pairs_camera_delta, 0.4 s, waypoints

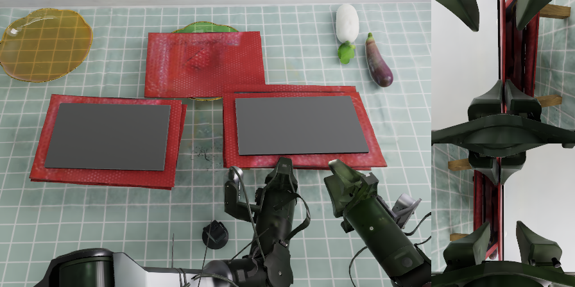R 211 53 687, -37 -68 63, -2 -67 -74, 38. L 125 39 709, 25 -71 66, 1 68 73, 4. Camera 813, -2 -45 -89

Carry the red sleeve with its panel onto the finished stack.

R: position x=-11 y=-23 z=+14 rotation rx=+0.0 ry=-0.2 rz=-0.3 grip=+1 | L: position x=-5 y=-8 z=-6 rotation rx=+1.0 ry=-0.7 rz=-1.4 grip=-4
